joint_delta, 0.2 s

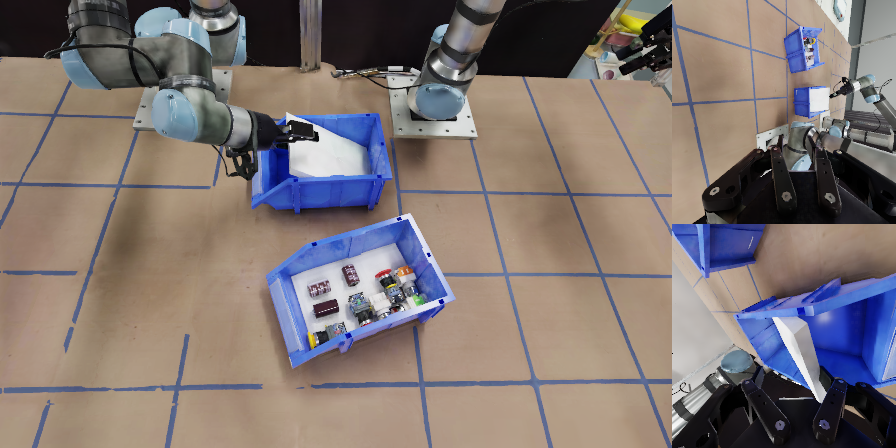R joints 97 -88 123 -98 -46 3, 304 -13 173, -39 67 -64, -26 -74 -62, 86. L joints -18 -92 -83 -138 78 78, 270 602 381, 0 -71 -71, -1 -71 71, 40. Camera 870 12 807, -49 6 -87, 2 100 6

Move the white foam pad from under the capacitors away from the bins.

R516378630241493525499 L500500500500500500499
